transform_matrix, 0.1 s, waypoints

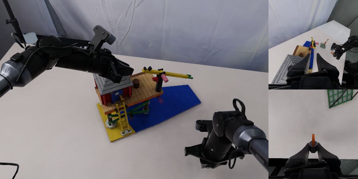R 232 -250 77, -11 -5 -99, 9 -100 4, 24. L 390 34 294, 40 -74 -55, -76 -60 25, 20. Camera -16 -55 734, 60 10 -79, 16 -99 0
right matrix: 0.990 0.087 -0.115 0.232 0.082 -0.996 -0.046 -0.250 -0.118 0.036 -0.992 0.077; gripper: 0.024
left matrix: 0.508 -0.762 0.401 0.390 -0.317 -0.598 -0.736 0.034 0.801 0.247 -0.545 0.294; gripper: 0.020

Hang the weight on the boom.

right matrix: 0.996 0.009 0.087 0.257 0.013 -0.999 -0.046 -0.251 0.087 0.047 -0.995 0.117; gripper: 0.000
left matrix: 0.598 -0.706 0.380 0.369 -0.165 -0.572 -0.803 0.049 0.784 0.418 -0.459 0.308; gripper: 0.022
